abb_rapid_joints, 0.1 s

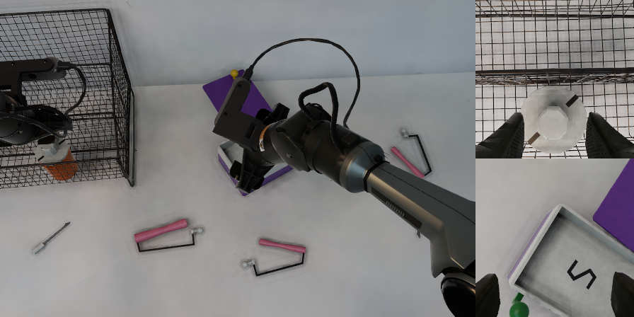R joints 34 105 -76 -5 34 -28, 390 -46 135, 42 25 -87, 83 -48 27, 68. L joints 0 102 -80 -4 49 2, 428 292 161, 37 -1 -93, -1 -100 0, 36. Camera 10 -6 783, 49 -3 -87, -6 -100 0
T_ROB_R: MoveAbsJ [33.5,104.6,-75.8,-4.5,34.3,-27.6], vmax, fine, tool0;
T_ROB_R: g_MoveTo 68.1;
T_ROB_L: MoveAbsJ [0.1,101.8,-80.0,-3.9,49.4,2.1], vmax, fine, tool0;
T_ROB_L: g_MoveTo 35.9;

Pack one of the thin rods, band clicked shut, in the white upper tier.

T_ROB_R: MoveAbsJ [37.3,101.3,-67.3,-2.6,44.2,-39.7], vmax, fine, tool0;
T_ROB_R: g_MoveTo 68.7;
T_ROB_L: g_MoveTo 36.2;
